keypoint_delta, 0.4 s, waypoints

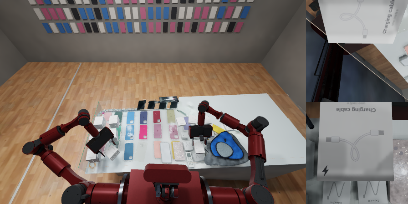R 332 977 411, 3 87 -50, -100 0 -5, 92. L -322 911 347, 29 93 -22, 60 0 80, 92. Camera 1017, -1 76 65, 100 2 0

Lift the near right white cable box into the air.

R500517500495500499504500501 L500500500497500496503500503
